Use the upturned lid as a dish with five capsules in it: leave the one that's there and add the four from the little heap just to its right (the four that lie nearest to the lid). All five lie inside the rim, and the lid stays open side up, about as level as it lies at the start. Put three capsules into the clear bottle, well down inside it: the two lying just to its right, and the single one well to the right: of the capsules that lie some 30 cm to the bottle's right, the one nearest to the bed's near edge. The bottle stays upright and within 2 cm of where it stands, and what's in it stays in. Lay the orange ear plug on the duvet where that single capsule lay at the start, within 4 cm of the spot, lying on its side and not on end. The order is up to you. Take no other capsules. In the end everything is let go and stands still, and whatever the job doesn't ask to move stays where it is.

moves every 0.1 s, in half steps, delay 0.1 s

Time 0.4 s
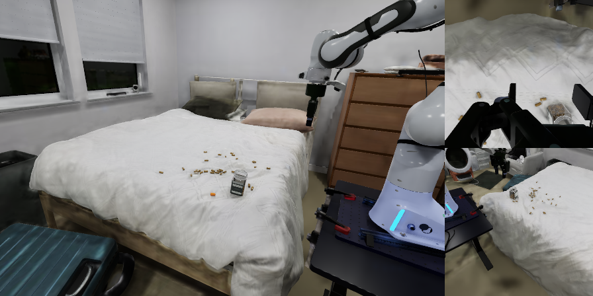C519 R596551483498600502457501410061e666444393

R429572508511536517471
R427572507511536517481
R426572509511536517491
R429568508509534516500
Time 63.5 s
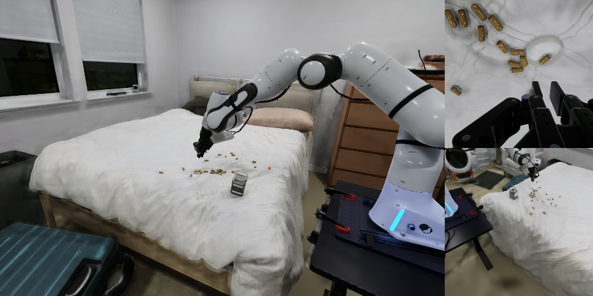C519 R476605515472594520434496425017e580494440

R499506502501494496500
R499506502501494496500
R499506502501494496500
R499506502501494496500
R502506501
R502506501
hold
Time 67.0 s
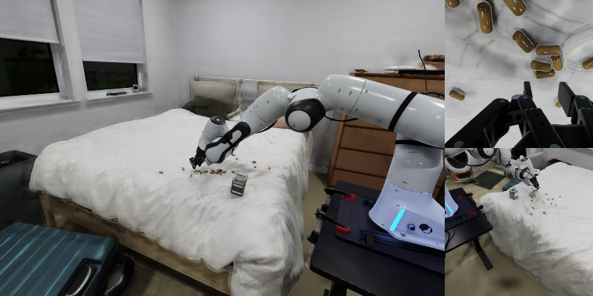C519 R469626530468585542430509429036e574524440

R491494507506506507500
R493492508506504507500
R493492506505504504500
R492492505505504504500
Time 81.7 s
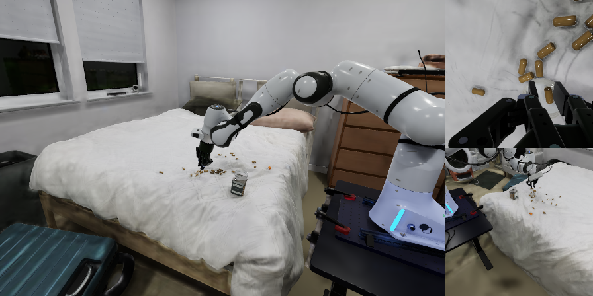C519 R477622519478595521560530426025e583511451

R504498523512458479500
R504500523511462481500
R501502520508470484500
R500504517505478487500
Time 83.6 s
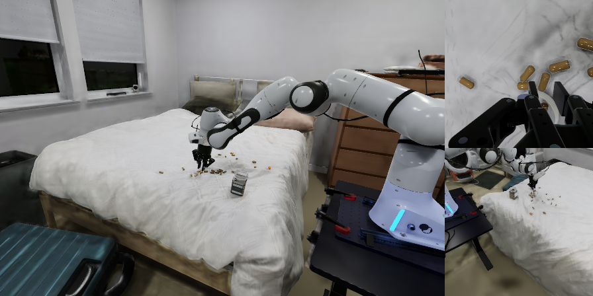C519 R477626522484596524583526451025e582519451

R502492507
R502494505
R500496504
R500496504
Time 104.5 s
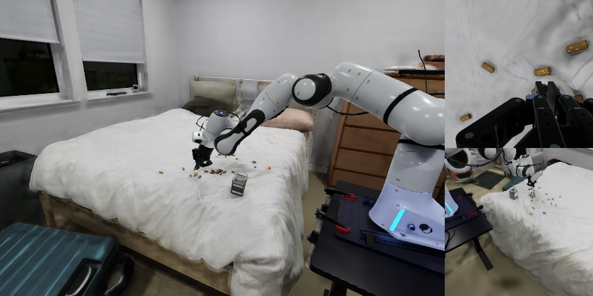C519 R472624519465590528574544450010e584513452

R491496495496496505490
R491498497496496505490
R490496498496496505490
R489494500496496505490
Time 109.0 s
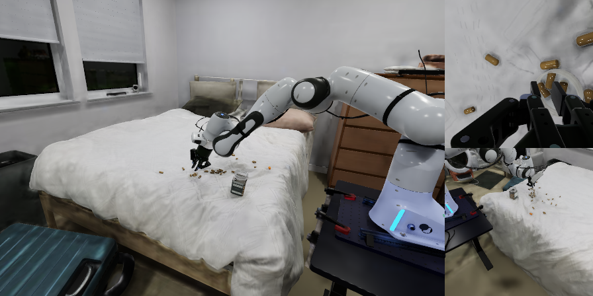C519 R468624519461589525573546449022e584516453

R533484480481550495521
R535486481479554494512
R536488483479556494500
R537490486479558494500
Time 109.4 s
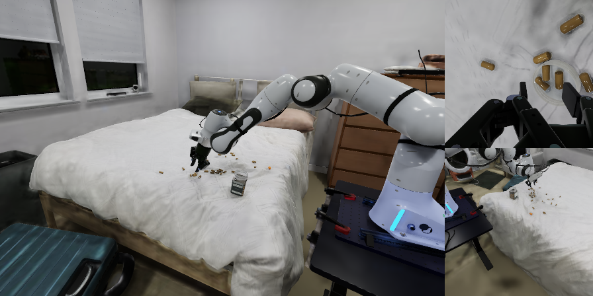C519 R469623516465591524560541431045e582514451

R536490488478558496500
R536490490478558496500
R534490489478558496500
R533490491479560494500
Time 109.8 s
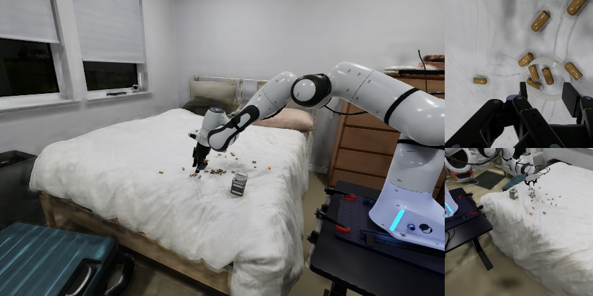C519 R471624514471594520539531413045e581512449

R531490492481560495500
R528490493481558495500
R526490493481558495500
R527490495481558495500
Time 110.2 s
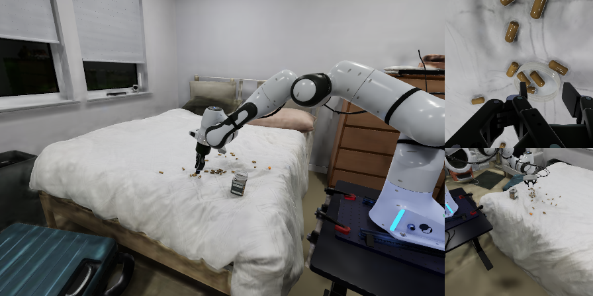C519 R473624512476596516515520403045e580512447

R527490497481560495500
R527490497481560495500
R525490496481560495500
R525492496481558495500
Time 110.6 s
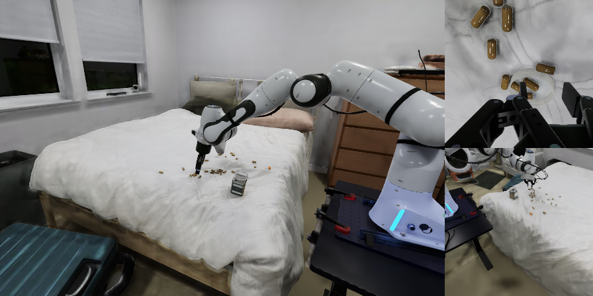C519 R474624510480597511489508401045e579512446

R524494498482556496500
R523496500484554496500
R521500501487544495500
R518504502491536495500
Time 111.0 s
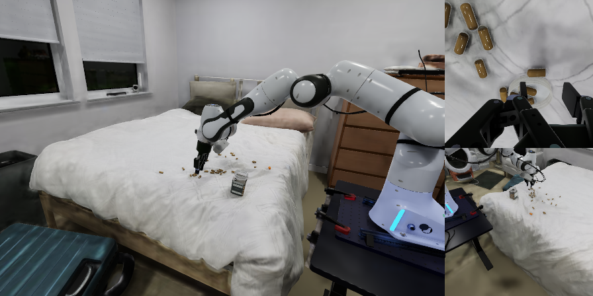C519 R475624509482598505465498406045e579512446

R515508506496524494500
R512514509498518493500
R511516510500512494500
R510514512502510494500
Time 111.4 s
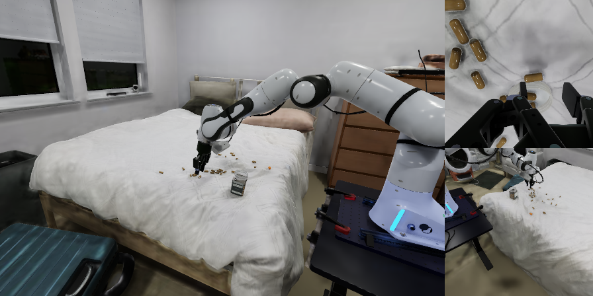C519 R476625508483598503457495410045e579512446

R510508512502510494500
R510504512502510494500
R510500512502508494500
R512500513502508494500
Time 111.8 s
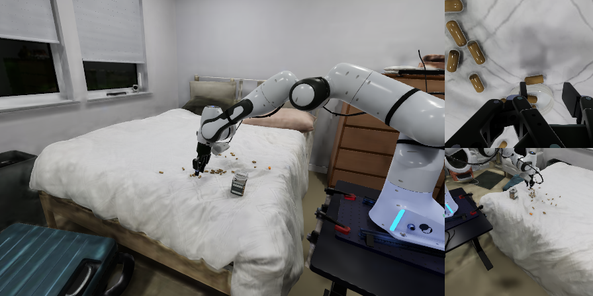C519 R476626508483598503456495410045e579514446

R513500511502508494500
R513502511502508494500
R513502511502508494500
R513502511502508494500
R513502511502508494500
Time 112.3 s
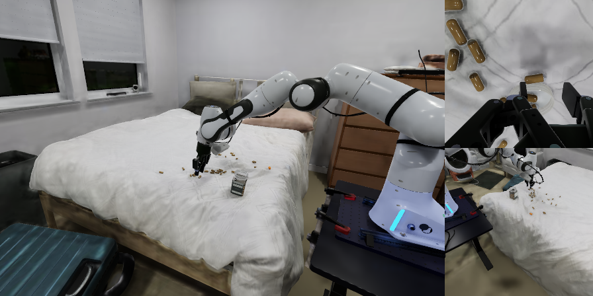C519 R476626508483598503456495410045e579514446

R515500512502508494500
R515500512501508496500
R515500512501508496500
R515500512502508494500
R515500512504508495500
R515500512504508495500
R515500512504508495500
R515500512504508495500
R515500512502508494500
R512500509501506496500
R509500503
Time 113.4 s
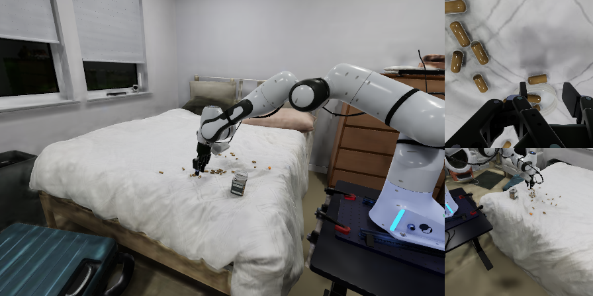C519 R476626509484599504454495411045e579515446

R508500503
R508500503
R508500503
R508500503
R510510502501502498494
R511518500501502498494
R510518497
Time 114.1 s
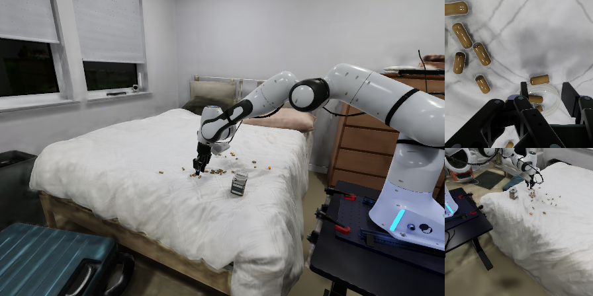C519 R477626509484599504453496412041e579515446

R508522496
R507522498
R504522500
R502520501
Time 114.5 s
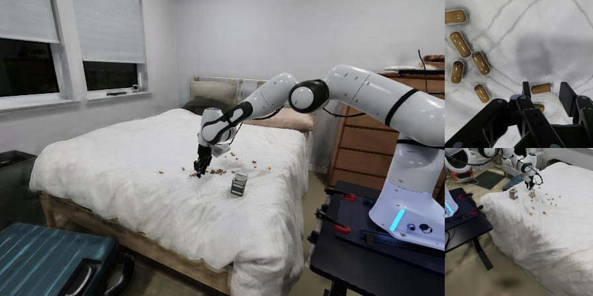C519 R478629509485599503453496412038e579516446

R499520502
R498520506
R496516505
R496516505
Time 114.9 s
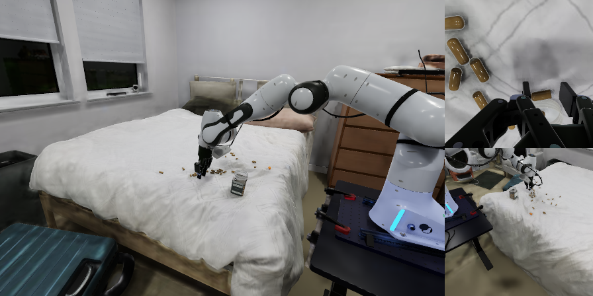C519 R479631508486599503453495412038e579516446

R496516505
R496516505
R496516505
R496514505
R499514504
R501514503
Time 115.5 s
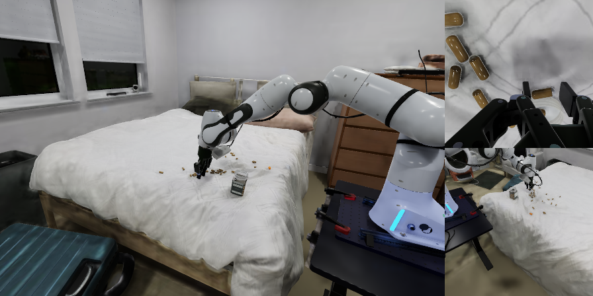C519 R478631508485599503453496412038e579517446

R501512503
R502512501
R503502503501500498494
R503494503501500498494
R504504501501500498495
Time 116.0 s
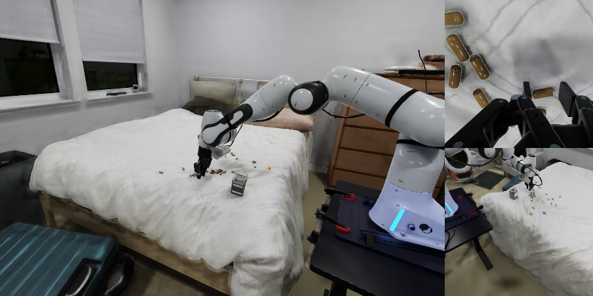C519 R478631509484599504453496412035e579517446

R501516496
R501516498
R501514498
R501514496501500498468
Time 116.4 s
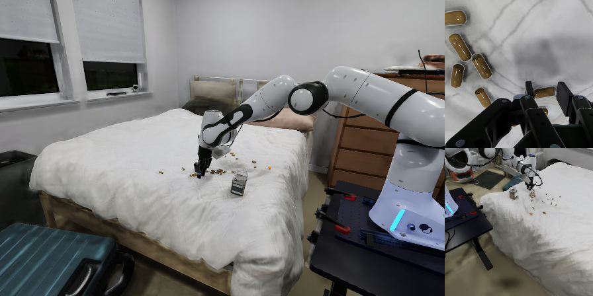C519 R478631509484599504453496412032e579517446

R503514497501500498468
R502514494501500498471
R503514492498498499474
R503514492498498499474
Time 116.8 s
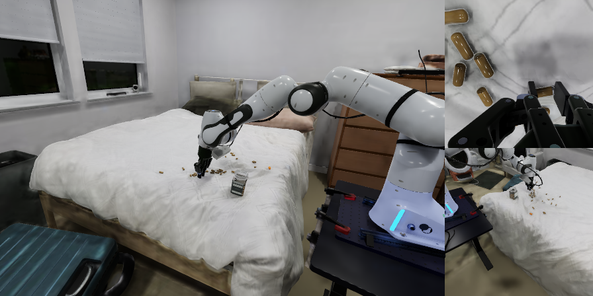C519 R478631510484599505452497412026e579517446

R503514492498498499474
R503514492
R503514492
R503514492
R503514492
R503502491
R506490489
R504474489501502503490
R500458489502506507490
R491450490507514515490
R482444491511520523490
R477446492513524528490
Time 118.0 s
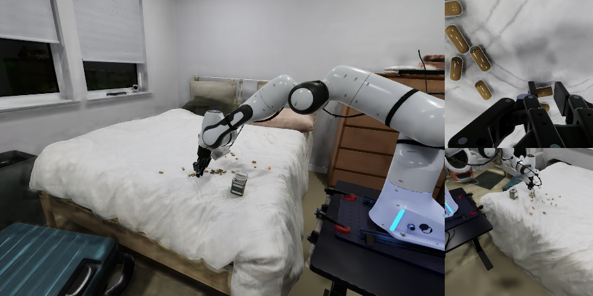C519 R475630511479597509449497414026e578516446

R479452492513526528490
R493462491509520521490
R495466492508518520490
R496466494506518517490
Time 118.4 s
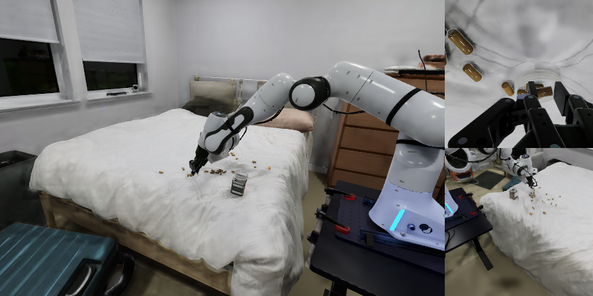C519 R469627511466592520441495420026e577512443

R498466495505516515490
R500472494502514511490
R498478493503512510490
R502482494500508506490
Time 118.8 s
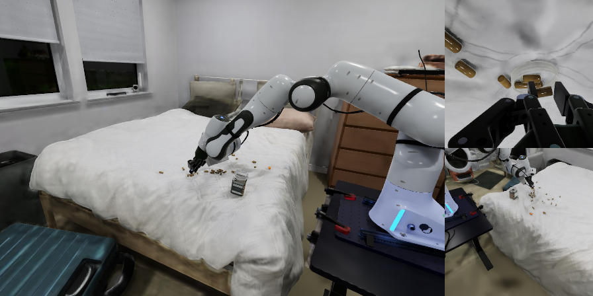C519 R467625512460588526435493424026e576512441

R503490497500506504490
R505496498
R504498500
R505496498
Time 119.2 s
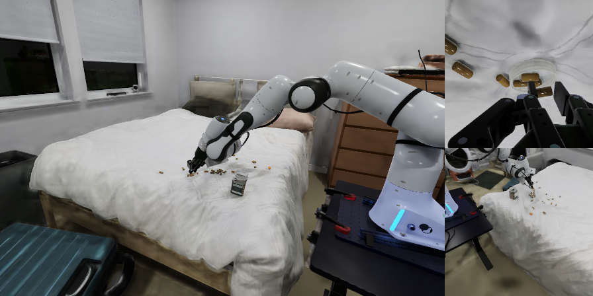C519 R466626511459587528434492426026e575513441

R503492497
R501488498
R501486498
R501486498
R501486498
R501486498
R501486498
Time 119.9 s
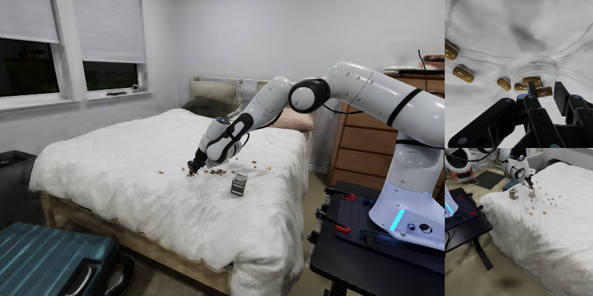C519 R467627512459587528433492426026e575513441

R501488498
R501488496
R503490497
R503490497
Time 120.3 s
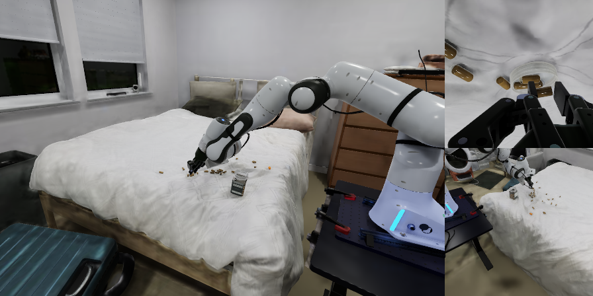C519 R466626512458586528433492426026e575513440

R505490498
R505490498
R505492498
R506494496
R506496496
R506496496
R506496496
R506496496
R506496496
R506496496
R508498496
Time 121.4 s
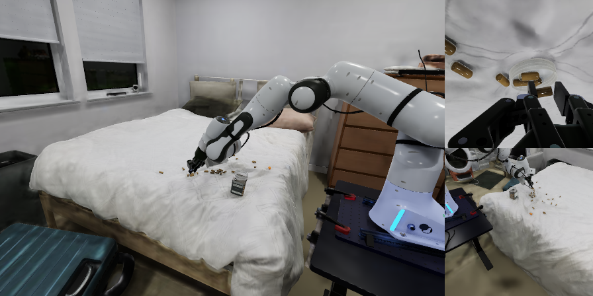C519 R466625512458586528433491426026e575513440

R506500496
R505500498
hold
hold
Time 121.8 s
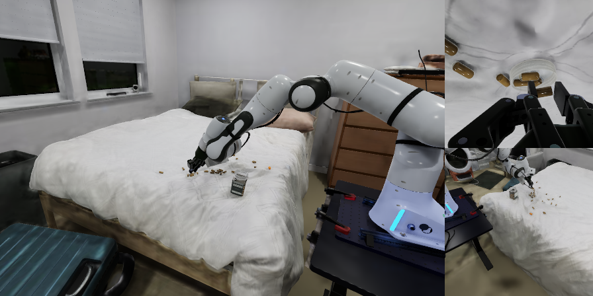C519 R466625511458586528433491426026e575512440

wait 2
R506504500
R510506502
R511508504
R513512505
R509512505
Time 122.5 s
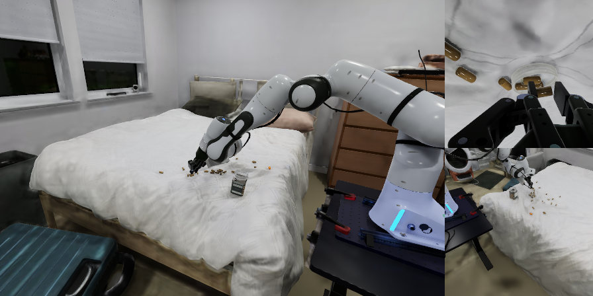C519 R468626511459587528433492427026e575511440

R504512506
R500508506501498503514
R498504506501496503508
R496504505501496503508
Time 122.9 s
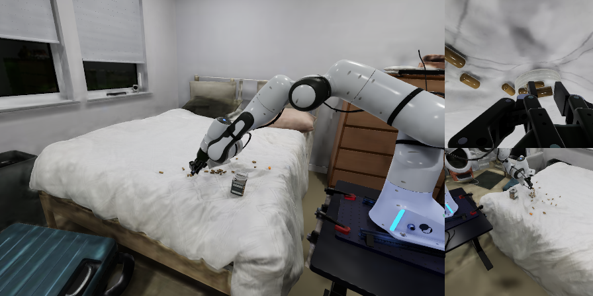C519 R469627511460587527432492427029e576511440

R496504505
R496504505
R494504504
R494504504
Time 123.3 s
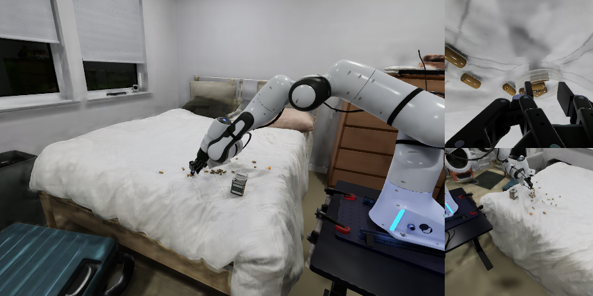C519 R469627511460587527432492427034e576511440

R495504502
R493504502
R493504502
R493504502
R496492499
R499480497
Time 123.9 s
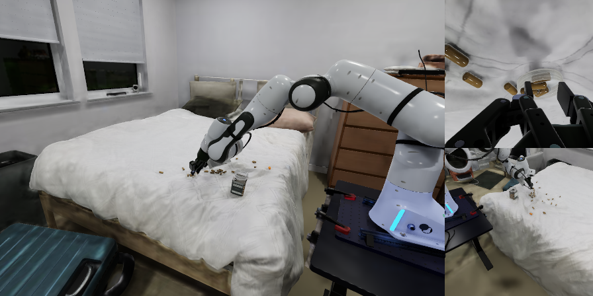C519 R469627512460587528433492426034e576511441

R500474504501496503466
R501470509504494501466
R494478534510488502469
R489488553515484501479
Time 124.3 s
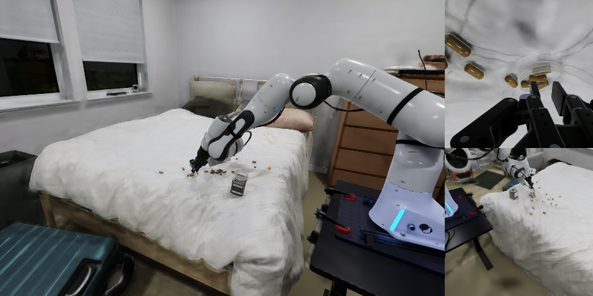C519 R469624513459587528434493425016e576510441

R488496549515486501489
R480504554516486502500
R472510552516484504500
R468514552516484504500
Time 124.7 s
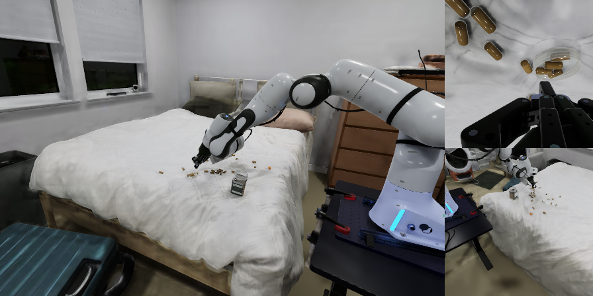C519 R470622519458585531439498421000e577511443

R470514547513486505500
R471516543511490504500
R474516537509492503500
R473516533509492503500
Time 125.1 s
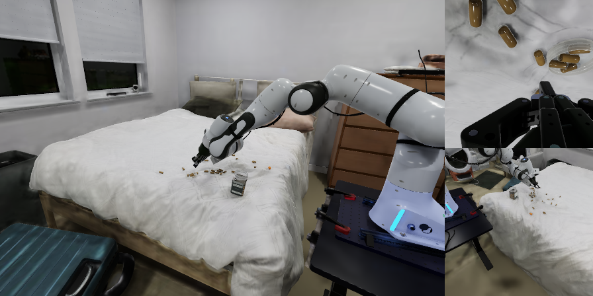C519 R468623525455583533443502418000e578516446

R475518527508492503500
R477522521506494502500
R480524518504496501500
R484524515
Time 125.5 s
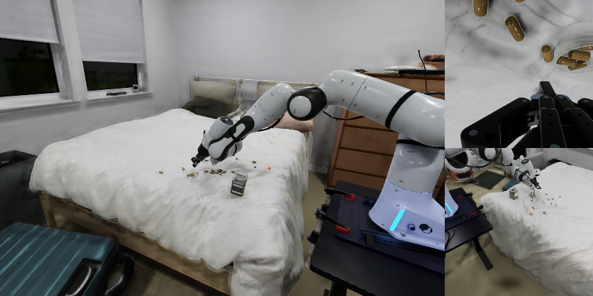C519 R466624527454582534445503417000e578521446

R485520512
R488514510
R490510509
R492508510
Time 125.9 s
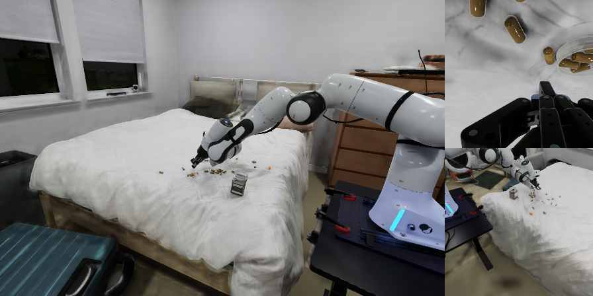C519 R465626528453581535445504417000e578525446

R493508508
R493510508
R493510506
R493510506
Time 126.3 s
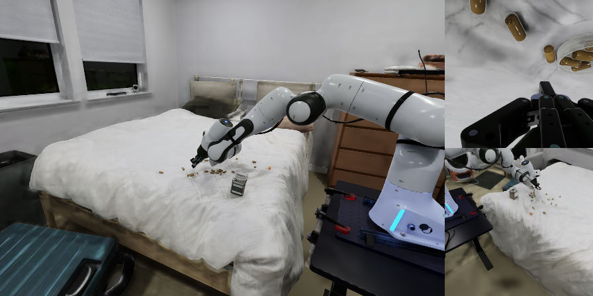C519 R465626528453581535445504417000e578525446

R493510506
R493510506
R493510506
R495510507
R495510507
R493506506
R493502506
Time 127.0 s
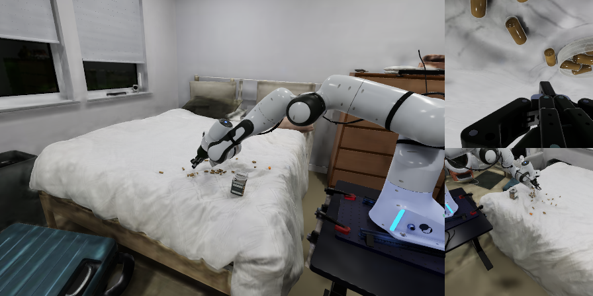C519 R465627528454582534445504416000e579526447

R492500505
R492498505
R492498505
R492500505
R492500505
R492500505
R492500505
R493500506
R493500506
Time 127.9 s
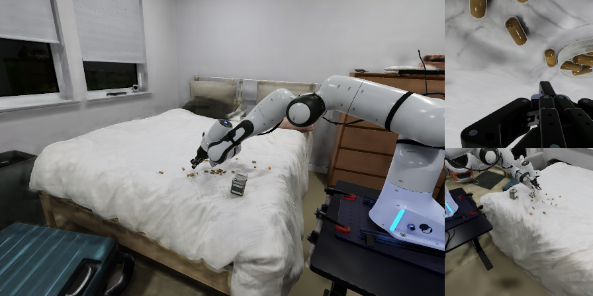C519 R465627528453582534446504416000e579526447

R496500505
R497500503
hold
hold
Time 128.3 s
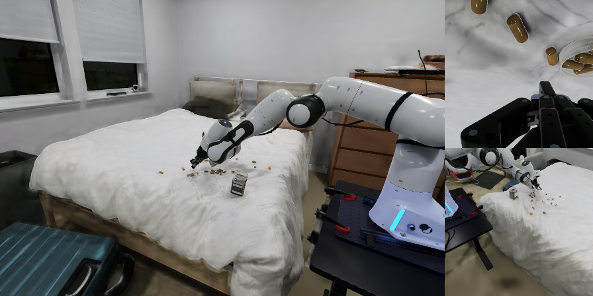C519 R465627529453581534446504416000e579527447

hold
R497508503
R497518503
R494526504
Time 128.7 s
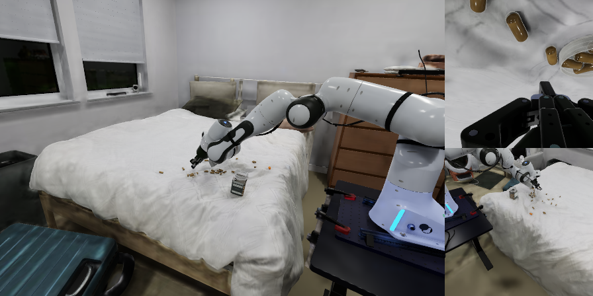C519 R464627529453582534446504416000e579529447

R494532504
R492530504
R494524504
R500514500498500499500
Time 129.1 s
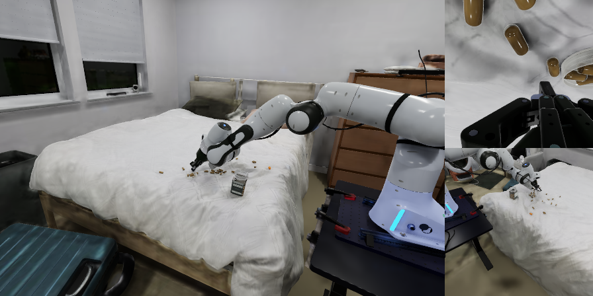C519 R464632529454582534446504416000e579533447

R505506498498500495500
R513498494493500491500
R521498491492500486500
R528498489489500483500
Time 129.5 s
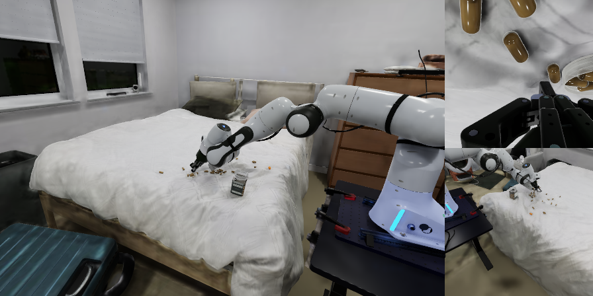C519 R464633529455583533446504416000e580535447

R533496486487502483500
R537496486488502481500
R539496482488502481500
R539496482487500483500
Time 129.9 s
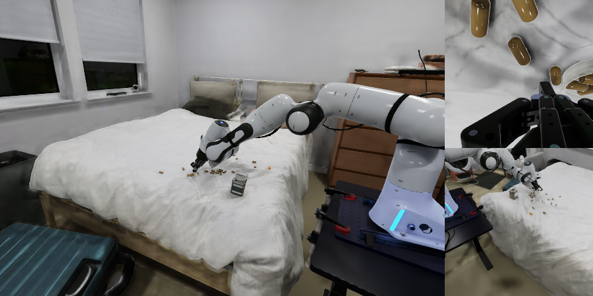C519 R467633528461587529446504416000e580533447

R537496482489500483500
R531496486492500488500
R526496486495500492500
R522484487496500494500
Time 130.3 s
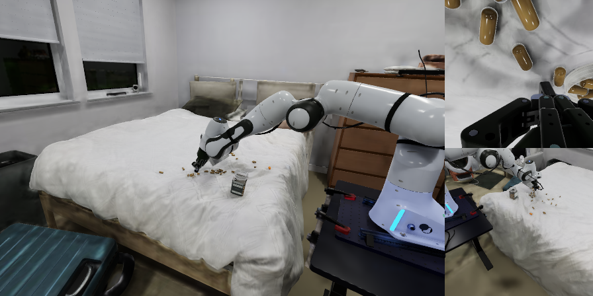C519 R469633527466590526446503416000e580531447

R521474489496500494500
R521460489498498495500
R523448489498494493500
R525448484497482490522
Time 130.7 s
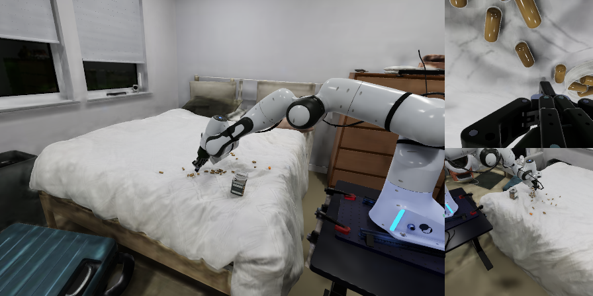C519 R470631528466591525446503416000e580528448

R528454481498472489522
R532466476497462486520
R533474474497456484510
R532482471498452482500
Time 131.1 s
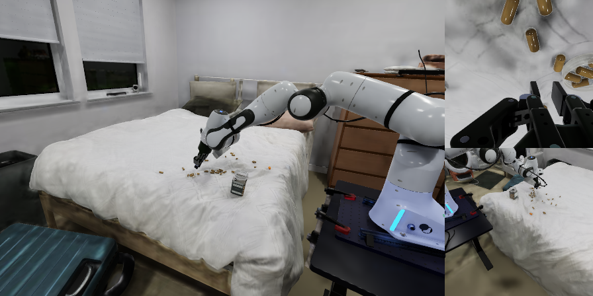C519 R471625527467592521458506409022e581522450

R530484471500452483500
R528486470500450483500
R526488469499450485500
R523490472499454485500
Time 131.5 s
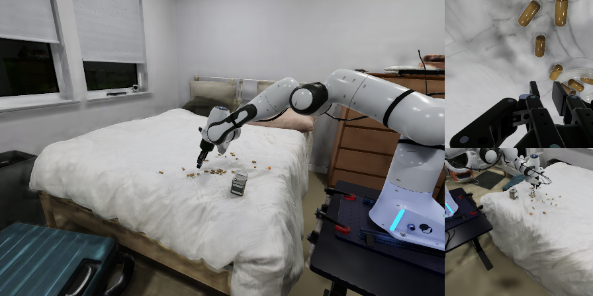C519 R474624525469594514481508402022e583520452

R522492476500458487500
R515496482502468490500
R510500484501476492500
R504506489500486494500
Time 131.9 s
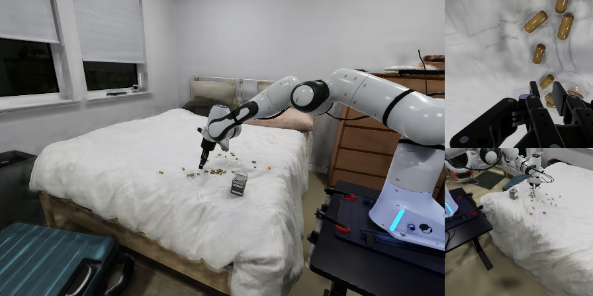C519 R476624523472596508501509400022e584519454

R501510492499492497500
R498510495
R497510497
R497508497
